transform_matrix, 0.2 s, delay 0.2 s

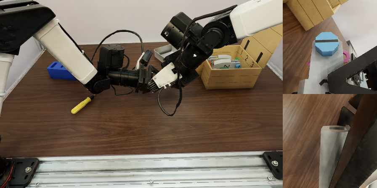R 265 -79 93, 47 28 -84, 66 52 54, 43. L 264 -54 81, 2 -98 -21, -54 -19 82, 55. Camera -215 10 454, 75 1 -66, -1 -100 -3
right matrix: -0.584 0.663 0.468 0.265 0.809 0.518 0.277 -0.079 -0.059 0.541 -0.839 0.093; gripper: 0.043
left matrix: 0.844 -0.536 0.020 0.264 -0.094 -0.186 -0.978 -0.054 0.528 0.824 -0.207 0.081; gripper: 0.055

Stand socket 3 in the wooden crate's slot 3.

right matrix: -0.562 0.671 0.484 0.270 0.825 0.496 0.269 -0.080 -0.060 0.551 -0.832 0.093
left gripper: 0.014
